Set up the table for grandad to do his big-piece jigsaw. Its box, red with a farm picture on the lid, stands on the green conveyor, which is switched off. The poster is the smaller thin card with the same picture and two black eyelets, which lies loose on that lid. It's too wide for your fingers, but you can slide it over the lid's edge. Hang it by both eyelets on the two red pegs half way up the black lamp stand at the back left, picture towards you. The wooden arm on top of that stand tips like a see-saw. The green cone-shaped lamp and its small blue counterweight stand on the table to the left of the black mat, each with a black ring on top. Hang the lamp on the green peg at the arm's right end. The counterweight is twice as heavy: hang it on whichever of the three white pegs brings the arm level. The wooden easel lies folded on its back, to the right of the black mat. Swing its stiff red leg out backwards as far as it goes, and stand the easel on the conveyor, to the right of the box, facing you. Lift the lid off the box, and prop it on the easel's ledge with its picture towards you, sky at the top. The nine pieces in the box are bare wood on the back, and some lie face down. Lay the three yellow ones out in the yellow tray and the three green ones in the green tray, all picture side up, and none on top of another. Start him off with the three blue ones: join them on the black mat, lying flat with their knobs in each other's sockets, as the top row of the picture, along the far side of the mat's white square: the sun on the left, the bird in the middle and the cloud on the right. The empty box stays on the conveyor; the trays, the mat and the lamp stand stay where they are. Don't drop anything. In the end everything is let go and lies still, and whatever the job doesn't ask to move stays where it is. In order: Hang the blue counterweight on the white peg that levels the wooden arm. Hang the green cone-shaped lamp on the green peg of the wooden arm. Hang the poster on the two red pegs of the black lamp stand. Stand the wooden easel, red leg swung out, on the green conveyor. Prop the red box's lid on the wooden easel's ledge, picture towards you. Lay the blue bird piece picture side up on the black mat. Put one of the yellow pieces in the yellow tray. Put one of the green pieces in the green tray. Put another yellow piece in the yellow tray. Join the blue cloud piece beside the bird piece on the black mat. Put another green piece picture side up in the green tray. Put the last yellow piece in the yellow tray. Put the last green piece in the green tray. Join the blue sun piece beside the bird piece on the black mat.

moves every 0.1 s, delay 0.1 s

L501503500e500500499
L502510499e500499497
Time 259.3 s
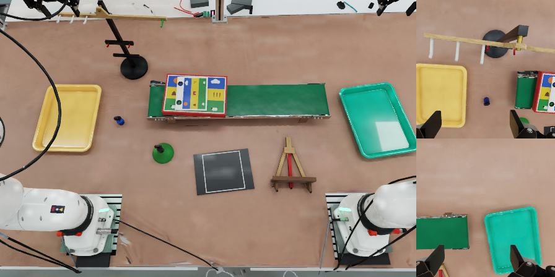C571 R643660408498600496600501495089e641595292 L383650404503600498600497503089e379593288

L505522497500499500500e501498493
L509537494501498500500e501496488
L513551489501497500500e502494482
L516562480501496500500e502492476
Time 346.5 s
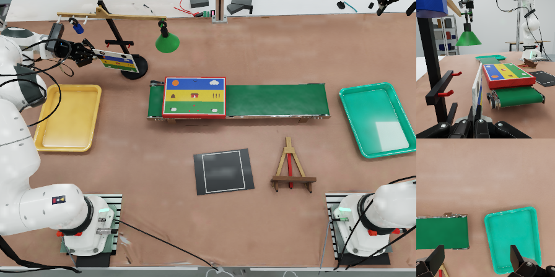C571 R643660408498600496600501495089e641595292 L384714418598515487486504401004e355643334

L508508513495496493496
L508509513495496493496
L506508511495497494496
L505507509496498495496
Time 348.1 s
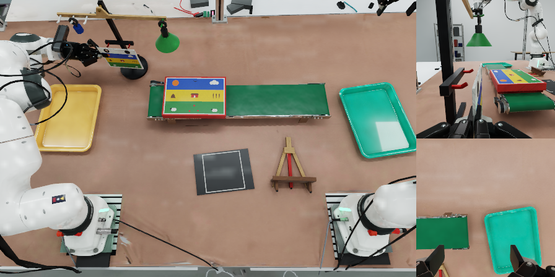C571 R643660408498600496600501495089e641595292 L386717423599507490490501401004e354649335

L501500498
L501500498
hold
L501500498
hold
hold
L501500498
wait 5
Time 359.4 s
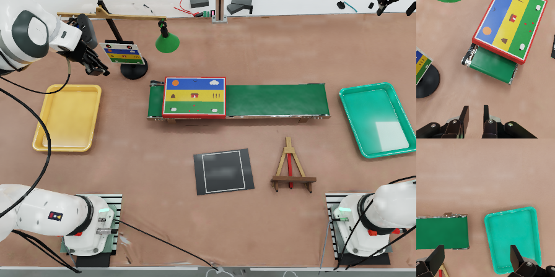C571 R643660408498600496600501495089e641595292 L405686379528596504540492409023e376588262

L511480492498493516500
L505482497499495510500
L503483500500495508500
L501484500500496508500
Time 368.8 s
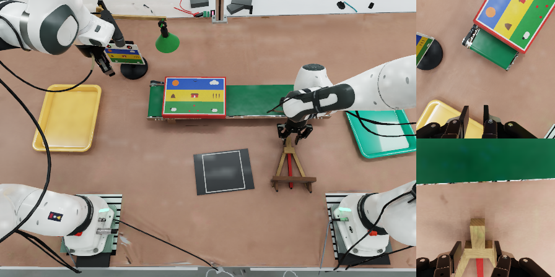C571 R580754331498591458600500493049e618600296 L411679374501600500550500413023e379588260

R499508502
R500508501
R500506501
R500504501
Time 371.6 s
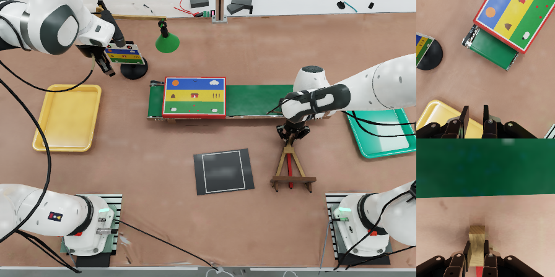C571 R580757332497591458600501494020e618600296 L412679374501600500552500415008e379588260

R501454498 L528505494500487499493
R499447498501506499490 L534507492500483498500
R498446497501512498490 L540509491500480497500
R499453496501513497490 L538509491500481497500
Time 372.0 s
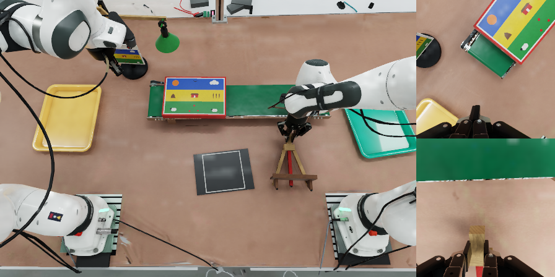C571 R578746333494591459600503491020e622597291 L420680372500600502564502423001e381588260

R497460495501517497490 L543510490500480496500
R494468494501520498490 L547510489500478496500
R494475494500518498490 L542509490499480496500
R493478495500520498490 L545509489499479496500
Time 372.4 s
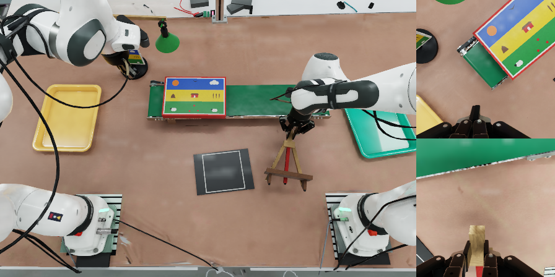C571 R577738333489592462597501475020e626593285 L431682369500600504577503436001e382588260

R491478497501522498490 L548510488499478496500
R491480498502519499490 L543508491499480496500
R490478498502520499490 L546509490499479495500
R488477498503522499490 L549508490499478495500
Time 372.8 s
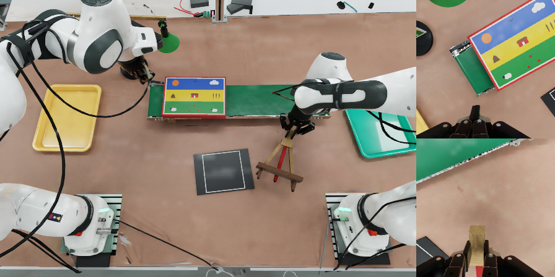C571 R575736333483592465591500458020e628592281 L441684366500600506588503452001e384588261

R489478497502519499490 L544507491498480495500
R487477496503520499490 L547507490498479496500
R486476495502521499490 L550507490498478495500
R486478496502519499490 L545506492498481496500
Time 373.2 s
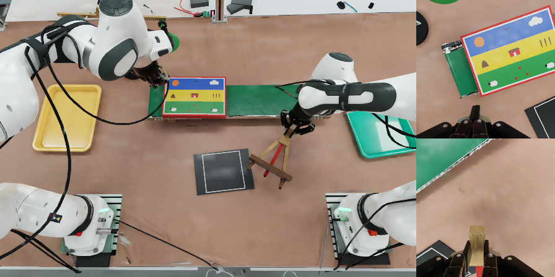C571 R573733334478593471581500441020e630591277 L452686363501600507595501470001e386589263

R486477495502520499490 L548506492498480496500
R485476496503522500490 L550507491498478496500
R486478496502519500490 L543506494499480497500
R488478496502520500490 L545507493499480497500
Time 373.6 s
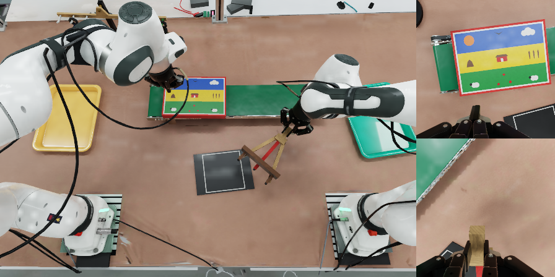C571 R570730334475594476570500428020e632590273 L463688359503600508599499487001e388589266

R489478497502521501490 L547508493499478498500
R490480498502519501490 L540507495500481498500
R492481499501520501490 L544507495500480498500
R494481500500521502490 L546508495500479498500
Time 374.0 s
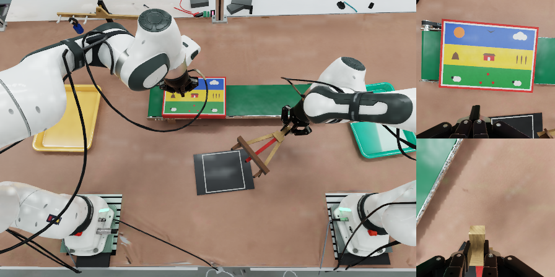C571 R569727335471594483555501417020e635589269 L474690356504600508600496506001e391590270

R494482500500519502490 L540507496500481499500
R497483501500520503490 L544508495499481499500
R499484503500521503490 L547509494499479498500
R500485502500519503490 L541508496499481498500
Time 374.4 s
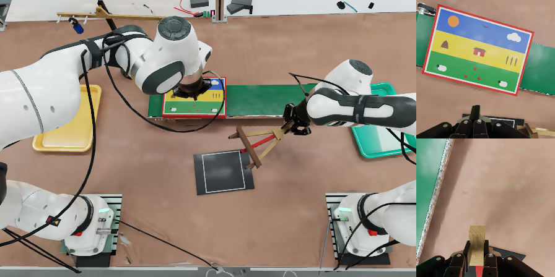C571 R569726336468594488538502408020e636589266 L485691353504599509597494525001e394591274

R503485504499520504490 L545509495500480498500
R505486506499521505490 L547509494500479498500
R504486506499518505490 L542508495500481498500
R506492509499519505490 L545509493499480498500
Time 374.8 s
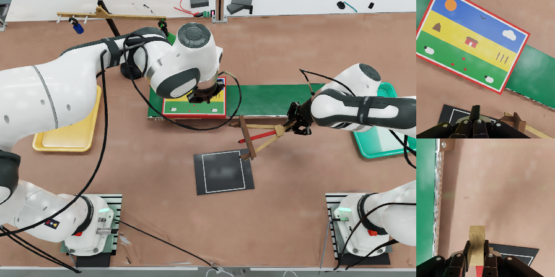C571 R571726338463593495518502402020e638589263 L497693350505599510589491545001e398594280

R506498512499520505490 L547510493499479498500
R504500511499518504490 L541509496500481498500
R500512512498512503490 L540509496500482499500
R495524514498507502490 L538509496500482499500
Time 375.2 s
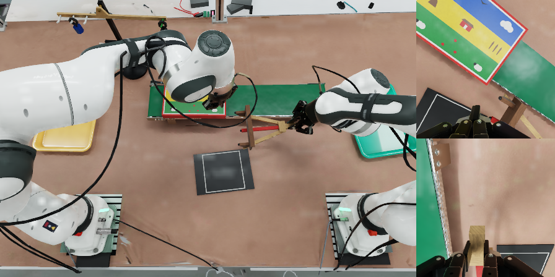C571 R575728341460592501501502400020e637589265 L509695347506599511579489560001e403597285

R492535517499503502490 L539509496500481499500
R490533516 L531508498500485500500
R488522515 L535509496500483500500
R485510514 L539510495500480500500
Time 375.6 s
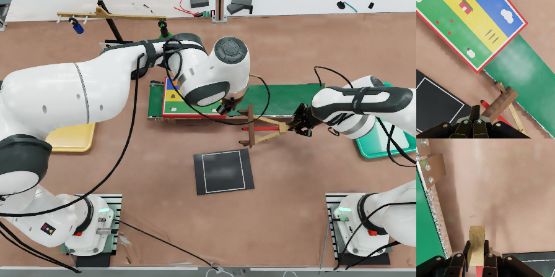C571 R577738342460592502498501400020e634590271 L518697345507599512569487572001e409600288

R483499513 L535510495500482500500
R484494510 L539511493499480500500
R485493508 L542512493499478501500
R486493508 L536511495500481501500
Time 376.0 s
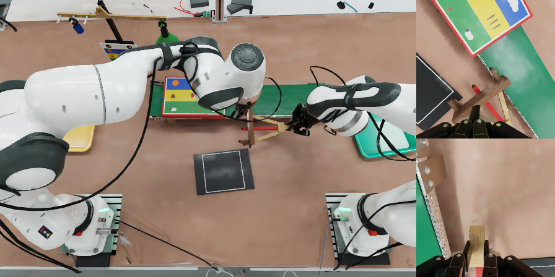C571 R576739344460592502498501400020e631590275 L529698342508599512553485583001e415605291

R488494507 L538518496500481501500
R491496505 L538524497500481501500
R496499502 L534526498501482502500
R498501499 L525531501501487502500
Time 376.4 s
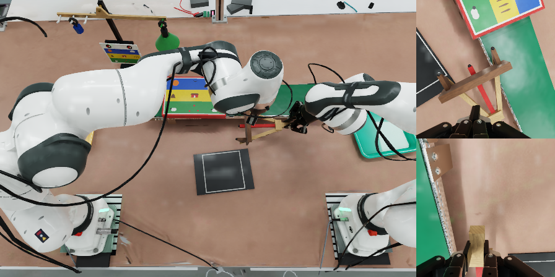C571 R573737346458591503498502400020e631590275 L539702340507599513538485591001e422611293

R500502498 L517532503501492503500
R500501498 L509530505501495503500
L506525507501496502500
L505520506502496501500
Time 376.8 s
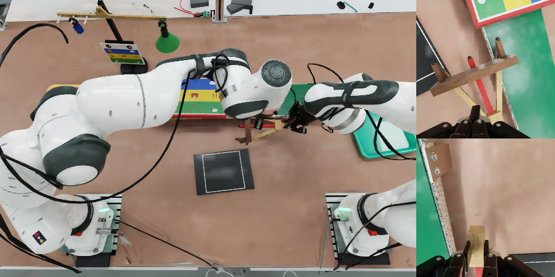C571 R573738345459591502498502400020e630591276 L542711340505599512534487593001e427616294

R499498499 L506517504502497501500e512509495
L506515502502497501500e512508493
L506514500502498501500
L507514497
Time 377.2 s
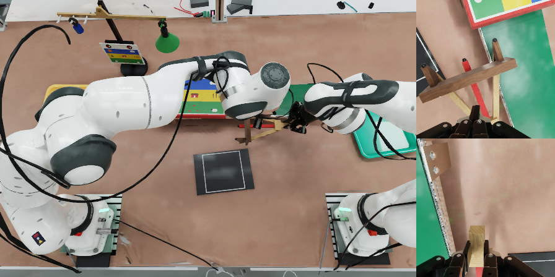C571 R573737345458591502498501400020e630591276 L542714343505599514533485593001e429617294

L507515496
L506513497
L505511497
L505508497
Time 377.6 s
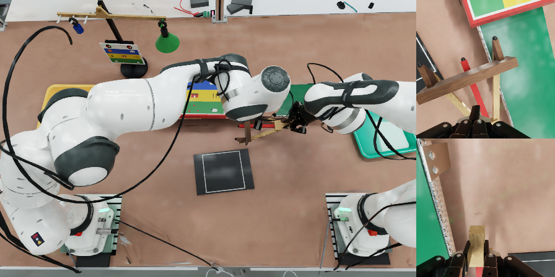C571 R573737345458591502498501400020e630591276 L543716343505599515534485593001e430618294

L505506496
L505505496
L505505496
L505505496
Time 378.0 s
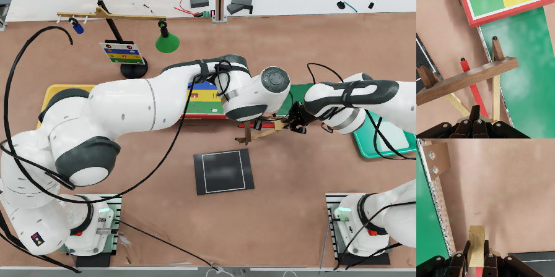C571 R573737345458591502498501400020e630591276 L543717343504599515533484593001e430619294

L505504496
L503503498
hold
hold
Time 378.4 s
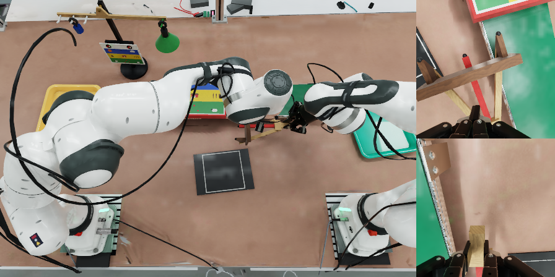C571 R573737345458591502498501400020e630591276 L545718342504599515532485594001e432620293

L498499501
L498498500
L498499499
L498499499
L498499499
L498499499
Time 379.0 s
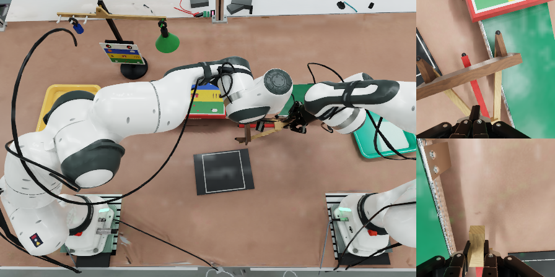C571 R573737345458591502498501400020e630590276 L545718342505599514531485594001e432620293

L498499499
L498499499
L498499499
L498499499
L498499499
hold
R501501499
R501501499
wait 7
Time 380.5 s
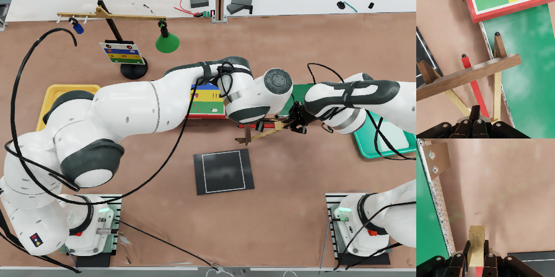C571 R573737345458591502498501400020e631590276 L544718342504599514531485594001e432620294

hold
L499516501
L500530502500500499500
L501543504
L505540506501500497500
L507538508502500497500
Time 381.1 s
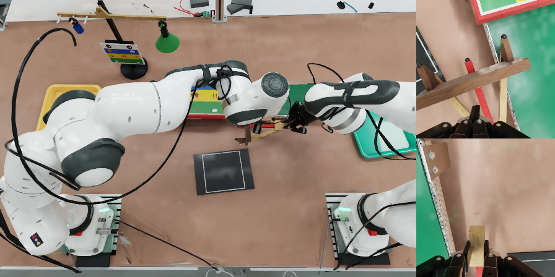C571 R573737345458591502498501400020e631590276 L542724341503599513532487594001e432620294

L509534510502500497500
L510528510503500497500
L510525511503500497500e513515498
L510523510503500498500e513514497
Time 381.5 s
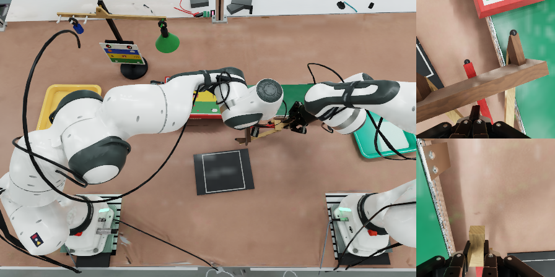C571 R573737345458591502498501400020e631590276 L542733342505599512531487594001e433623296

L510522508503500498500
L512521504503500498500
L513521503
L512518503
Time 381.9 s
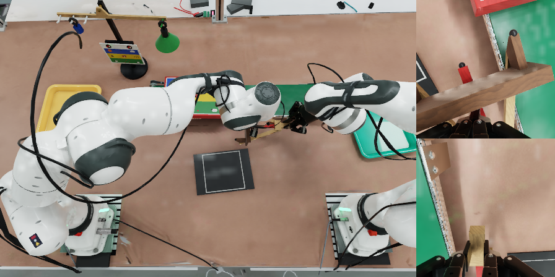C571 R573737345458591502498501400020e631590276 L542737343505599513531486594001e435625296

L512517504
L513516504
L513515504
L514516504
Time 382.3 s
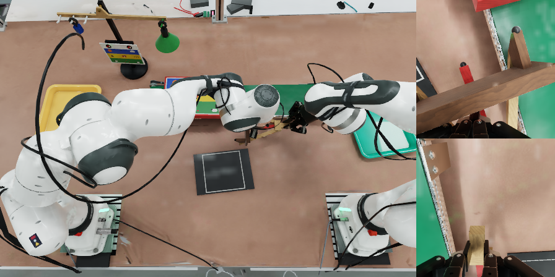C571 R573737345458591502498501400020e631590276 L542740343505599513532486594001e436626296

L514517504
L514518505
L514516505
L513514505e513515494
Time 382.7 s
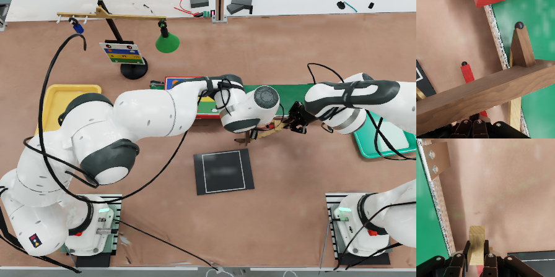C571 R573737345458591502498501400021e631590276 L543742342505599513532486594001e436627296

L513512506e513514494
L512510505
L512509505
L512509505
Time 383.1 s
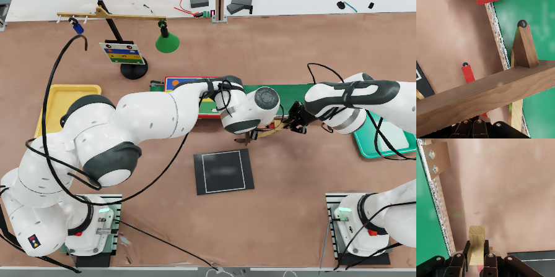C571 R573737345458591502498501400021e631590276 L543742343505599513531486594001e437628295

L512508504
L510506503
L507503502
L503500501
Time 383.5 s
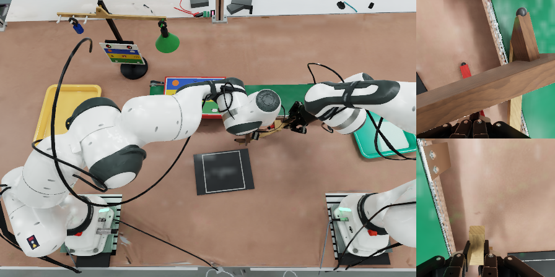C571 R574737345459591502498501400021e631590276 L546745344506599515531484594001e439630294

hold
R498500499
R498500499
R498500499
R498500499
R498500499
R498500499
R498500499
R498500499
R498500499
R498500499
R498500499
R498500499
R498500499
R498500499
R498500499
R498500499
R498500499
R498500499 L498485497
L497470495
L495456493
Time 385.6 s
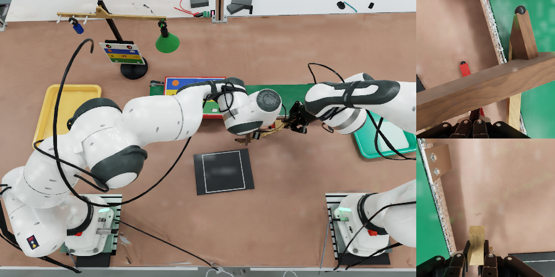C571 R573737345458591502498501400021e631590276 L547744344507599515531484594001e439630294

R501500502 L492459495
R504500505 L484454496
R505500506 L477453495499500504500
R505500506 L474449495499500504500
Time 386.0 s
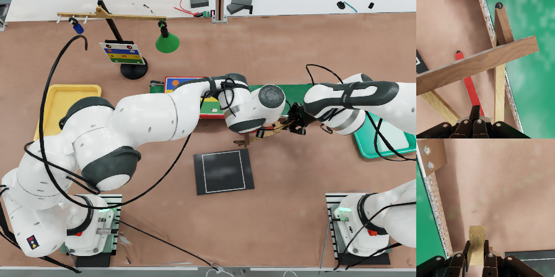C571 R572737344458591501499500400021e630590276 L548732342509598515531483593001e436625292

R505500505 L475459496499499503500
R504500505 L471459497500499503500
R503500504 L467459497500499503500e475466486
R501500502 L464455496499499503500
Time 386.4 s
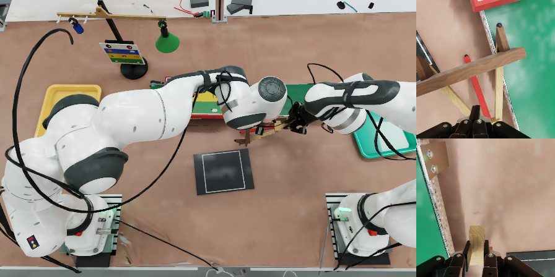C571 R573737345458591501498500400021e631590276 L546722340509598515531483593001e433619290

L467463498500499503500
L460464501501502501540
L454467503502505498540
L451469504502506496540
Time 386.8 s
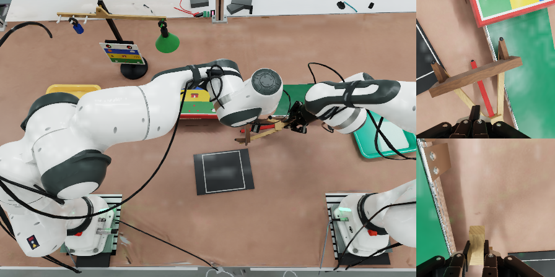C571 R573737345458591502498501400021e631590276 L539711339510598514533483593013e425610287

R499486499 L450476507503507493540
R499471499 L450484507504509491530
R499456499 L452491505504510490518
R499458497 L461495502503507493506
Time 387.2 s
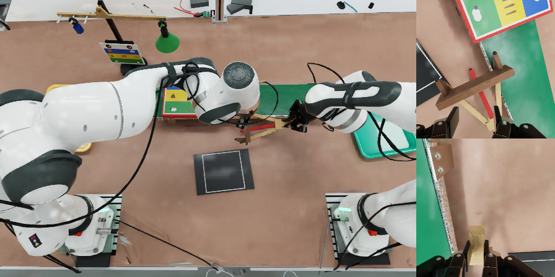C571 R573733347460592502498502400021e633590273 L529707342521596516540477589055e415602284

R501454493 L462496501503507493500
R504454490499499501490 L464495502504509492500
R506452489 L463495503504510490500
R505462488 L467495503504508493500
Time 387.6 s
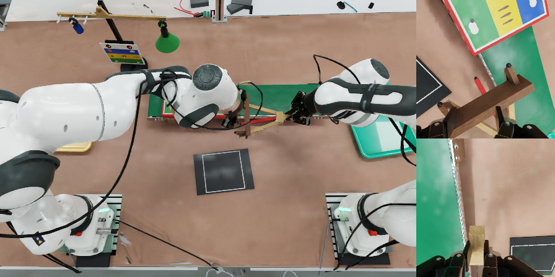C571 R572720348459591503498503400021e639589264 L522708343532593516545470584055e408598281

R507463493504494498490 L460494505505510491500
R509464498509489495490 L461493503504511490500
R509475497507491495490 L463493503505510491500
R509480500509489494490 L461494504506510491500
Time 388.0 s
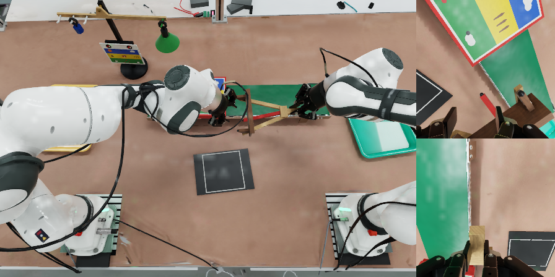C571 R573710350461592506505509400021e643589256 L515708345542589514549464579055e403595280

R507489498505492495490 L467492502505508493500
R509491501508489494490 L468492502505510492500
R507495499506492495490 L472491502505509492500
R508492504509489494490 L470491503506510491500
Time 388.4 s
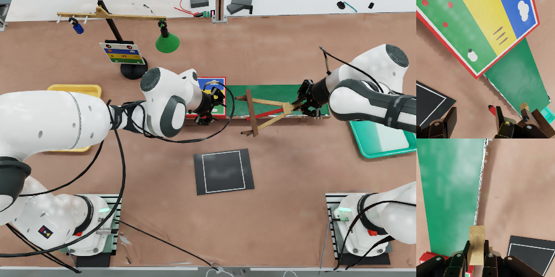C571 R575706351465593511514517403021e645589251 L504709347553584514552455572055e399593277

R507493503507491495490 L474491502505509492500
R509490507511488494490 L470491502505511490500
R508492505508490496490 L478489499503509491500
R509490508511488494490 L471488502505512487500
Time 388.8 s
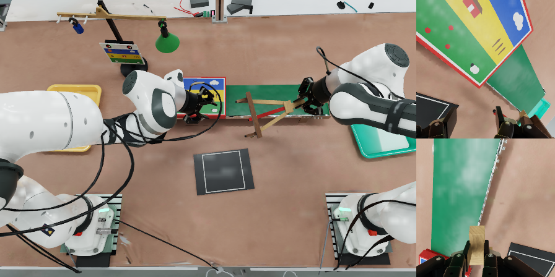C571 R576704353469594516524524406021e645590250 L496711350561578514554447565055e396592275

R510488509514485493490 L465487504507514484500
R511486512516483491490 L458487506509516481500
R512485512517481490490 L453486507510516479500
R513486512517481488490 L452485507511515478500
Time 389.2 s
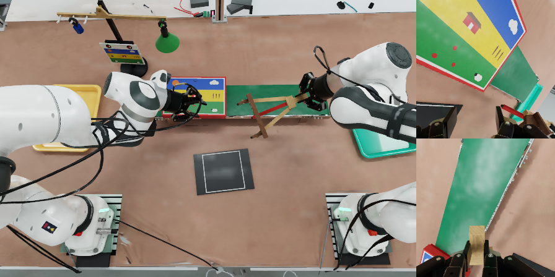C571 R577700358473593524539534415021e645590248 L485712352573567510553434553055e392591275

R514486512517481488490 L453485506512514477500
R514486511517481487490 L455485505513513477500
R514486511517481486490 L456486505513512477500
R515486511516481485490 L457487506513511477500
